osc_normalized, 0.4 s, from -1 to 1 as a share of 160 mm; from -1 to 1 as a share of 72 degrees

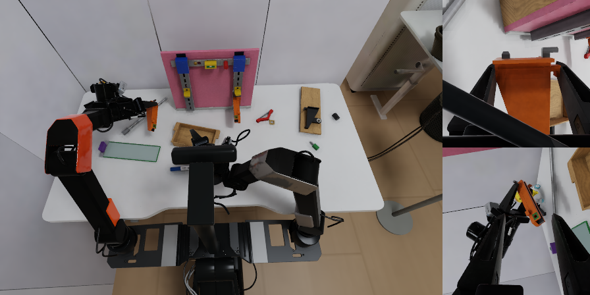R 279 55 141, 89 41 -19, -21 1 -98, 44. L 445 222 112, 58 -62 -53, -16 -72 68, 56. Camera -147 -32 806, 49 -1 -87, -5 -100 -1

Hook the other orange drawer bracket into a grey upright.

[0.013, 0.001, -0.003, -0.005, 0.002, 0.000, 0.16, -0.030, -0.390, -0.062, -0.390, 0.129, 0.160, 0.18]
